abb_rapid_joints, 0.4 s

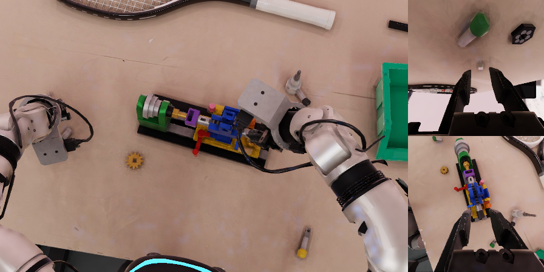R joints -104 -56 91 11 72 41 38, 342 -49 138, 19 51 -84, 94 -33 2, 32. L joints -75 77 -98 26 47 -28 -22, 325 332 26, 40 18 -90, -44 90 -1, 32. Camera 81 -19 936, 27 6 -96, 22 -98 0
T_ROB_R: MoveAbsJ [-103.7,-55.7,90.5,10.9,71.9,41.5,37.9], vmax, fine, tool0;
T_ROB_R: g_MoveTo 32.2;
T_ROB_L: MoveAbsJ [-75.3,76.5,-97.7,26.1,47.2,-27.5,-22.0], vmax, fine, tool0;
T_ROB_L: g_MoveTo 31.8;

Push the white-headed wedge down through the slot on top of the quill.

T_ROB_R: g_MoveTo 33.0;
T_ROB_L: MoveAbsJ [-73.8,72.8,-98.4,32.2,48.0,-27.7,-18.5], vmax, fine, tool0;
T_ROB_L: g_MoveTo 31.3;
